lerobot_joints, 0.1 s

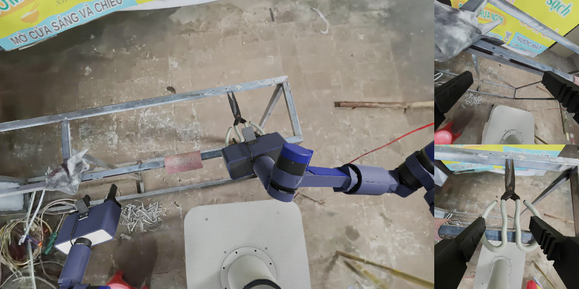R joints -27 97 29 -93 28 106 60, 481 24 1060, 54 12 -84, 22 -98 0, 50. L joints 87 96 -77 -144 10 98 -28, 369 418 1026, 77 -6 -64, 22 -91 35, 82. Camera 306 111 1952, 18 -1 -98, -8 -100 0
{"right_j1.pos": -26.8, "right_j2.pos": 96.9, "right_j3.pos": 28.7, "right_j4.pos": -92.9, "right_j5.pos": 28.0, "right_j6.pos": 105.7, "right_j7.pos": 59.7, "right_grip.pos": 61, "left_j1.pos": 86.6, "left_j2.pos": 96.0, "left_j3.pos": -76.9, "left_j4.pos": -143.7, "left_j5.pos": 9.9, "left_j6.pos": 97.7, "left_j7.pos": -27.7, "left_grip.pos": 100}

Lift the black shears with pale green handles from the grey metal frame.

{"right_j1.pos": -27.6, "right_j2.pos": 96.4, "right_j3.pos": 27.8, "right_j4.pos": -92.1, "right_j5.pos": 27.5, "right_j6.pos": 104.2, "right_j7.pos": 59.0, "right_grip.pos": 59, "left_j1.pos": 84.9, "left_j2.pos": 94.5, "left_j3.pos": -77.2, "left_j4.pos": -143.7, "left_j5.pos": 6.4, "left_j6.pos": 98.7, "left_j7.pos": -26.2, "left_grip.pos": 99}
